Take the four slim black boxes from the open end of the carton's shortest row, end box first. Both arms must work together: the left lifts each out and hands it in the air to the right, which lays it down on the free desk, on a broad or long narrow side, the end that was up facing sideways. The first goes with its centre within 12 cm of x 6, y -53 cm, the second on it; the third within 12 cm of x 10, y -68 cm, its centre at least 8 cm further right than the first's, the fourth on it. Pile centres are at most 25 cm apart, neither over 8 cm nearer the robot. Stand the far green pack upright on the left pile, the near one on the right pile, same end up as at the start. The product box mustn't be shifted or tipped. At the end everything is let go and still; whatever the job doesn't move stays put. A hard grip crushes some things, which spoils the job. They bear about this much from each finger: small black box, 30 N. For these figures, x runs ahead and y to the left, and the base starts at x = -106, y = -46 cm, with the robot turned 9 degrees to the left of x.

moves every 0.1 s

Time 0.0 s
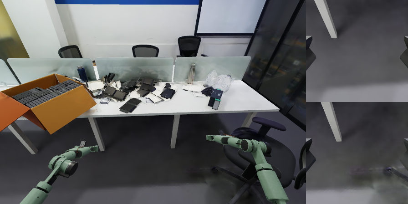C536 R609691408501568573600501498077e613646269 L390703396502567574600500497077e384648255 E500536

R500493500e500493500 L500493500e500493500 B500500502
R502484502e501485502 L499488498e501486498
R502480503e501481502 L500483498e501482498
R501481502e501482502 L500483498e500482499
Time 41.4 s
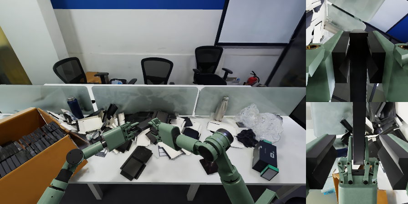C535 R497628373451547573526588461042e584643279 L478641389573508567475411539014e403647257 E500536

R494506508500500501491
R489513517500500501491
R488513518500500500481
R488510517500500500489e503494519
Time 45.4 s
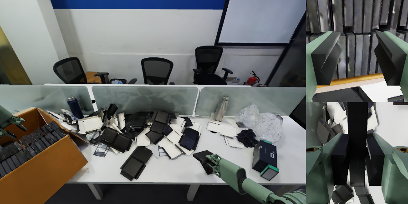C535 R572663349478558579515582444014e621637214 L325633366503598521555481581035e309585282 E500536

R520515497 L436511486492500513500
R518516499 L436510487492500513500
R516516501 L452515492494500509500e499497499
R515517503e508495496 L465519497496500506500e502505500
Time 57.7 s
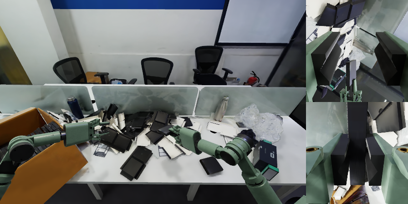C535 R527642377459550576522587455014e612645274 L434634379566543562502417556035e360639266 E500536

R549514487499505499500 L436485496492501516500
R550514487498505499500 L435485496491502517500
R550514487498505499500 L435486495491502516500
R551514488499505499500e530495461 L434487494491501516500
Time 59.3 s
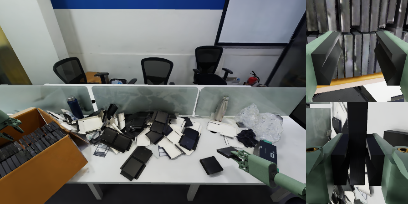C535 R611664356484557581510582444014e658620217 L324633363503598521556481581035e307584278 E500536

R540516491499503499500 L436510486492500513500
R533517495499502499500 L436510486492500513500
R526519499e508489496 L449514491494500509500e499496498
R522521501e507492500 L463519496496500506500e501504499
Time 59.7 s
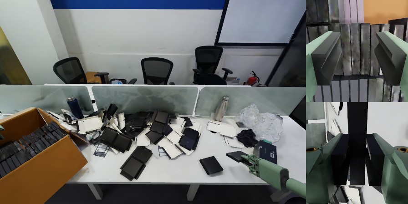C535 R625672354487557581509582443014e664613213 L300639359487598511558498581035e305579277 E500536

R518520503 L478524502499500503500
R517518503 L486526505
R509509501 L494515503
R502502501 L499504501
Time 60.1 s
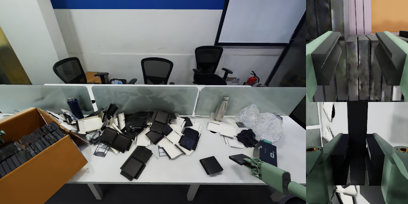C535 R631678355487558580509582443014e667610215 L295647360486598511558500581035e306582277 E500536

hold
hold
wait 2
R498511505 L496508503
R497523510 L493516505499500500500
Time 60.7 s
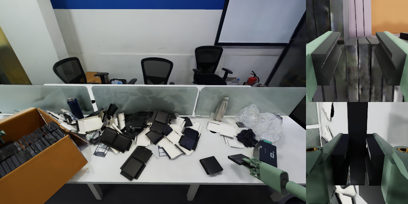C535 R630681356487558580509582443014e667612217 L293649361485598511558500581035e307583277 E500536

R497526511 L494516505
R497524510 L496512505
R498520506 L497509503
R499515502 L497507502
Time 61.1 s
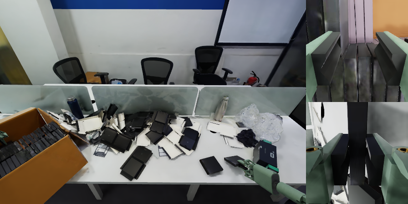C535 R629691359487558581509582443014e665616221 L292654362485598510558500581035e308585279 E500536

R499507500 L499504501
hold
hold
hold
R501505499500500501514 L498500501
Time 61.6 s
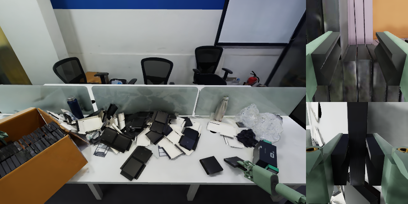C535 R629693359486558581509582443015e665617221 L291654363485598510558500581035e308585279 E500536

R501510498500500501507 L497500502
R501512497500500500515 L494500504
R500511497500500500509 L492500506
R501509493500500500512 L491499508
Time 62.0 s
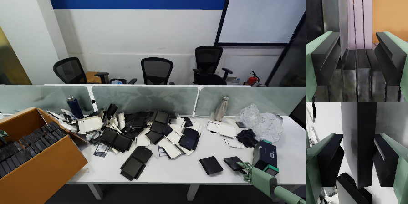C535 R630697358486557581508582443030e665616222 L289654365486598510558500581035e309585281 E500536

R502506489500500500507 L490499508
R503503485 L490499508
R503500482 L491500507
R503489482 L489493505
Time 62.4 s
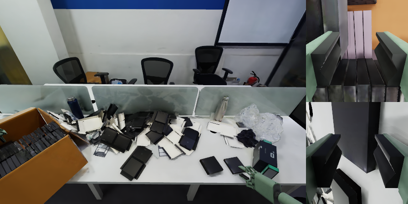C535 R630698352486558581508582443034e666614217 L285654367486598510558500581035e309584285 E500536

R503480484 L488486504
R503476486500500499507 L477491506
R503473487500500500507 L466496508
R503485493500500500505 L468498508
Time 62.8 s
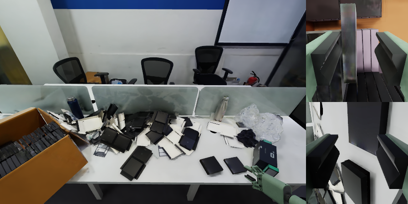C535 R631688346486557581508582444038e667608210 L274652370486598510559501581035e310581289 E500536

R502497497e498499496 L471498508
R500500500 L485498505
L497498503
hold
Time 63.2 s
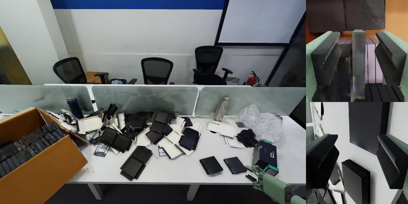C535 R631687346486557581509582444039e667608210 L268652371485598510558501581035e311579293 E500536

hold
hold
L500508500500499500494
L501517500500499499494
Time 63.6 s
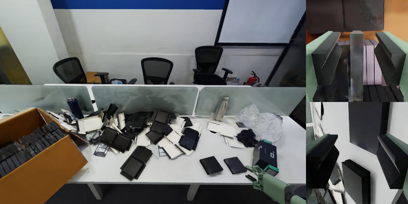C535 R631687346486557581509582444039e667608210 L268653372485598510558500582032e312579294 E500536

L502519500500500499487
L501519500500500500491
L500511500500500500489
L500504500500500500495
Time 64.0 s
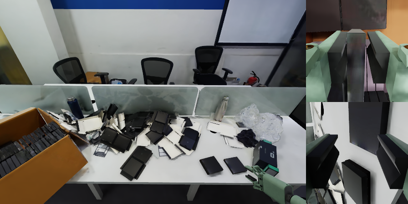C535 R631687346486557581509582444039e667608210 L269660372486598510558500582017e313582294 E500536

L500501500500500500492
L500501500500500500495
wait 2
L500500500500500500506
hold
R492496501 L501490501
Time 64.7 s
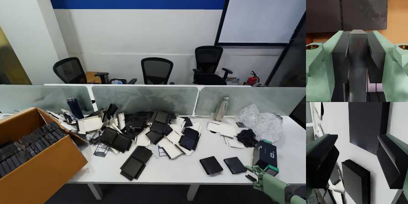C535 R631687346486557581509582443039e666608209 L268660371486598510558500582014e312582294 E500536

R485492503500499500500 L501480501
R475487505501498501500 L500465501
R469484507501497501500 L500453501
R465482507501496500500 L500443501
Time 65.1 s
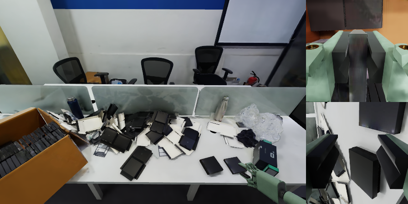C535 R620682348483557581510582444039e660613209 L268644371486599510558500582014e311576294 E500536

R462480508501496500500 L501436502
R461480508501497501500 L520443504503500496500
R462480508501497501500 L538454506506500492500
R461479509501496500500 L552475505507500490500
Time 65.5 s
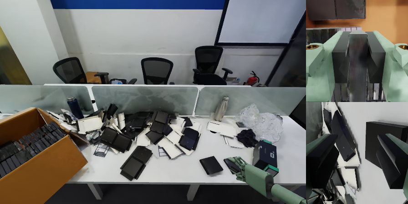C535 R603674352478556580513583446039e651622211 L280623373494599516557491582014e309570294 E500536

R461480509501496500500 L560492505507499488500
R461480509502496501500e469523509 L564499503507500487500e502528489
R461479508502496501500e467523510 L564500505508500487500e505533492
R461480508501497501500 L564501505507499487500
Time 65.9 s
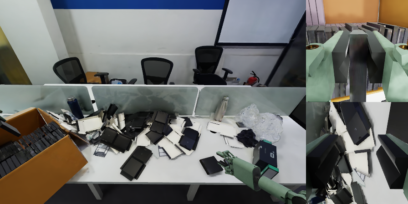C535 R587665355473554580516584449039e640631216 L307621376512596527552471581014e310581290 E500536

R461479509501497501500 L565500504507500487500
R461479509501496501500 L565499505508500487500
R460479508501496501500 L565499505508499487500
R460479508501496501500e464518521 L565500505508499487500
